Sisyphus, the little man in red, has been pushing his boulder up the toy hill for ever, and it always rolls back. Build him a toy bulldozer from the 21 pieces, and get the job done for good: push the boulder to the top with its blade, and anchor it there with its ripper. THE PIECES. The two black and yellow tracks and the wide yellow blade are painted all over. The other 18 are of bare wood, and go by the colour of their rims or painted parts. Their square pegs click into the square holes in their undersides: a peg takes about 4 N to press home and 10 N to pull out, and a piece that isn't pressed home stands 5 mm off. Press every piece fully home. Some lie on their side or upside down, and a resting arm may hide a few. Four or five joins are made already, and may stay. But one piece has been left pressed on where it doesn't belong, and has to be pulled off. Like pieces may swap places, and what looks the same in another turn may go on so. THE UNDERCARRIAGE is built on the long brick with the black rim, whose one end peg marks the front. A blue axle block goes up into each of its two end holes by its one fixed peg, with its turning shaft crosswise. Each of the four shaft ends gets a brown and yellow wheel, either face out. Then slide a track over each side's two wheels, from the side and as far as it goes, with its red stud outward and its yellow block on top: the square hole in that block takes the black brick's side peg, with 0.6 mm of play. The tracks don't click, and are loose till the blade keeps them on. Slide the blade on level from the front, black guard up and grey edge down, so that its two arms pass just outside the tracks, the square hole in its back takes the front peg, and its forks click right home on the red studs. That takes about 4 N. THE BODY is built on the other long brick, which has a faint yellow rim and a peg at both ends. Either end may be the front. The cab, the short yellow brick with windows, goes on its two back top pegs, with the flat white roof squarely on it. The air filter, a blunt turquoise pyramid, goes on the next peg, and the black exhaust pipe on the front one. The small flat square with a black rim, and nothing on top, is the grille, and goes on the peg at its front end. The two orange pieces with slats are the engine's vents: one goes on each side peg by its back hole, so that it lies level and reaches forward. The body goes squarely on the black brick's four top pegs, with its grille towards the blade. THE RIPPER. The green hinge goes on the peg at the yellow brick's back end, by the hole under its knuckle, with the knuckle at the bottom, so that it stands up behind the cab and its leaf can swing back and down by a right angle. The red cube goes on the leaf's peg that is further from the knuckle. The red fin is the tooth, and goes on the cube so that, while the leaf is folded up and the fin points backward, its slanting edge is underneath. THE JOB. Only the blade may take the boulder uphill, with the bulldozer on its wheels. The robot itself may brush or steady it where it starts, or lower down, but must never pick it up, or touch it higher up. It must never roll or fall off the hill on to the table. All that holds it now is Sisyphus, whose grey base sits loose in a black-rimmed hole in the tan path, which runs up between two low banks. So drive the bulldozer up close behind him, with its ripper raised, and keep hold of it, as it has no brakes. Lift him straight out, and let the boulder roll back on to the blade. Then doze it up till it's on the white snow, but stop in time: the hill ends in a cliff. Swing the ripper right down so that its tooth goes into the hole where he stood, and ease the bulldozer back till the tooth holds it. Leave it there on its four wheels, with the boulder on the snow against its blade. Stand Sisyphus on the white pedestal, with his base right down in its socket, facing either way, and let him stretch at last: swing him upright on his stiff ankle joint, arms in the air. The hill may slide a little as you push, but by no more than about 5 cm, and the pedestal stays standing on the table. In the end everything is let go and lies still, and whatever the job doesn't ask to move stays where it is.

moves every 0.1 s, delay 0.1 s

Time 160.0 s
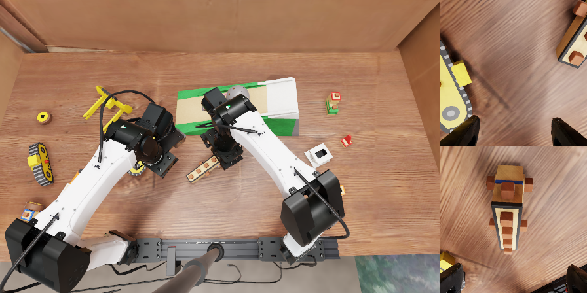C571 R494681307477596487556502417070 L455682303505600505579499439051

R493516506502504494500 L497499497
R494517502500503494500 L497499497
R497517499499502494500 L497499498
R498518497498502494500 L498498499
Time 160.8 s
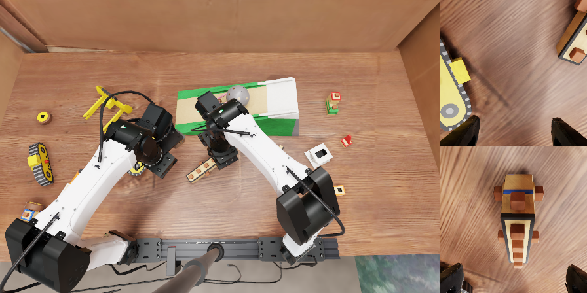C571 R492685309480598491553503415070 L454682302504600504579499439051

R500515495497500495500 L499497500
R500513496497500495500 L499497500
R499513496498500496500 L499497500
R499512497498500496500 L499498500
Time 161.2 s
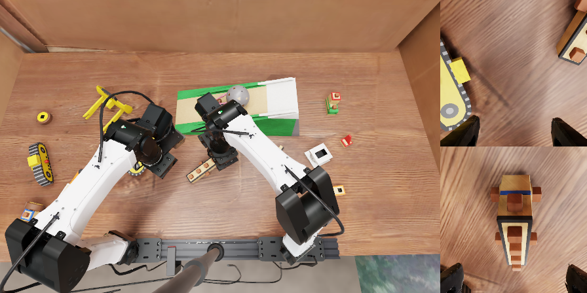C571 R492686308480598491552502415070 L454682302504600504579499439051

R499512497498500496500 L499498500
R499511497498500496500 L499498500
R499510497498500496500 L499498500
R499510497498500496500
R499511497498500496500
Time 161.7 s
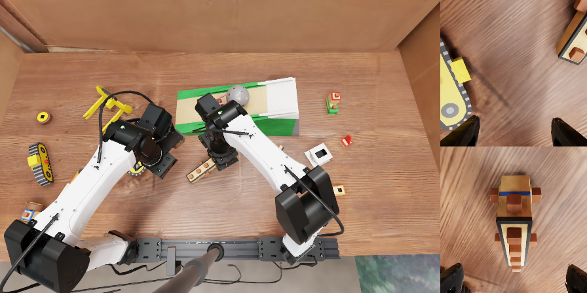C571 R492687308480598490552502415070 L454682302505600504579499439051

R499511497498500496500
R499510497498500496500
R499510497498500496500
R499511497498500496500
R499511497498500496500
R499511497498500496500
R498513497498500496500
R497516496498500496500
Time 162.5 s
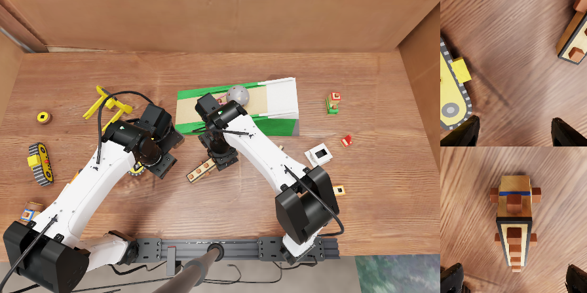C571 R492687308481598490552502415070 L454682302505600505579499439051

R496518496498499497500
R495519496
R494523496499499498500
R493525495
